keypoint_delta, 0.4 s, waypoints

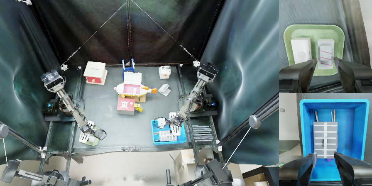R 220 1196 461, -17 99 -1, -6 0 100, 30. L -339 1297 446, -1 100 -4, -25 -4 -97, 35. Camera 1340, 1 85 53, 100 -1 0

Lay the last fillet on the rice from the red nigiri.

R499501501501499494501499503 L499490499496500498500500506
